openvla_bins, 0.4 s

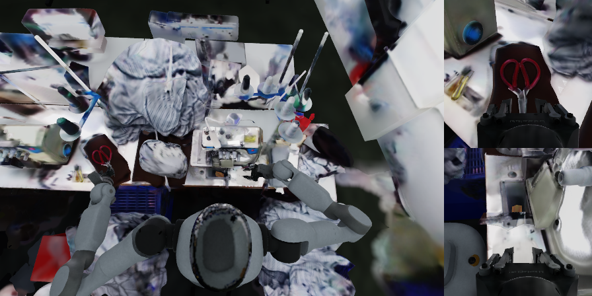R 124 148 1324, -57 13 81, 17 -95 27, 32. L -650 117 1273, -40 -31 86, 83 -53 19, 42. Camera 1348, 1 -33 -94

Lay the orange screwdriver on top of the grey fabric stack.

172 119 131 119 138 118 78 128 128 128 128 128 128 104
